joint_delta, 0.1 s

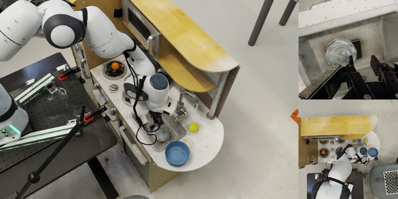R joints -1 60 -20 -100 46 150 -44, 564 -214 110, 1 9 -100, 16 98 9, 37. Camera 191 -794 1363, 28 46 -84, 86 -51 0

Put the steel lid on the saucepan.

R498540494533495537643501
